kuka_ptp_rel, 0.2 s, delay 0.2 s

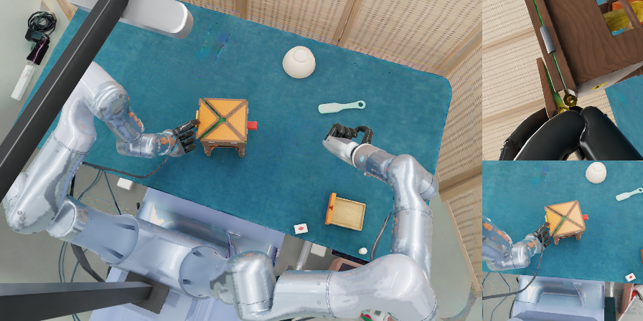R joints 34 -26 43 -88 -17 -47 -187, 447 -347 350, 82 -42 -38, -16 48 -86, 0, tips -15 94 103, -39 100 139, -39 76 93, -50 75 74, -64 75 60. L joints -122 -78 21 -116 -36 26 -119, 388 78 167, 96 -25 -10, -1 34 -94, 13, tips 9 97 114, 33 107 145, 30 72 85, 43 78 70, 57 75 56. Camera 7 -193 1224, 28 10 -95, 34 -94 0

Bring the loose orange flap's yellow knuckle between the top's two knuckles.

L: PTP_REL {A1 -1.97, A2 -0.29, A3 1.55, A4 1.29, A5 -2.41, A6 -3.16, A7 1.14}
L: GRIP(0.0)
